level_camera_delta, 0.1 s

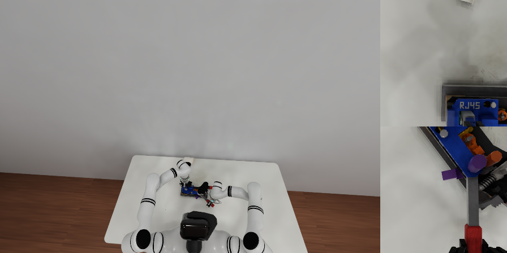R 154 1267 327, -1 100 2, 67 0 74, 22. L -32 1209 433, -2 100 -9, 99 1 -10, 11. Camera 1338, 0 75 66, 100 0 0

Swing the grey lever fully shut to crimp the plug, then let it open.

R500500500500500500478 L500500500500500500489
